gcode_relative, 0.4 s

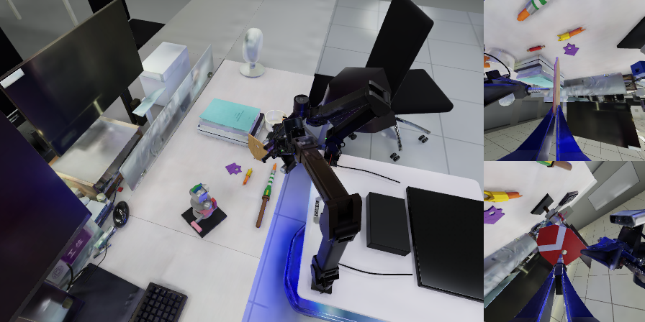R 273 -157 195, 51 86 -7, -64 43 64, 10. L 284 -58 238, 62 -38 -69, 51 86 -2, 4. Camera 201 627 1023, 16 -60 -79, -97 -26 0

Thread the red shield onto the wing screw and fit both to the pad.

T1 G91 G1 X2.4 Y0.1 Z3.5 A0.0 B-0.2 C0.1 S0.0
T2 G91 G1 X0.7 Y1.1 Z-1.0 A0.5 B-0.1 C0.1 S0.0
